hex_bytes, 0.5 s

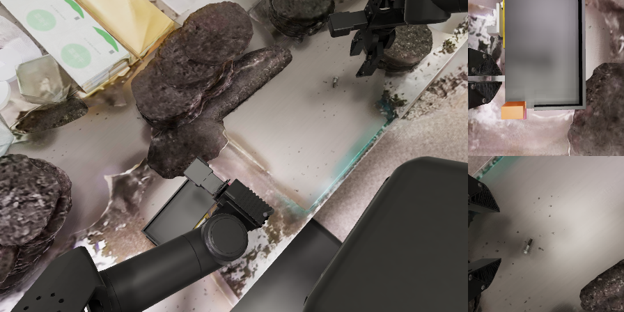R 330 803 529, 1 100 0, -14 0 99, 61. L -22 857 144, -16 98 13, 64 0 77, 8. Camera 946, 0 95 31, 100 0 0

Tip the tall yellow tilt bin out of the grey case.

80080080080080080072278880083F8128B07E1F1C
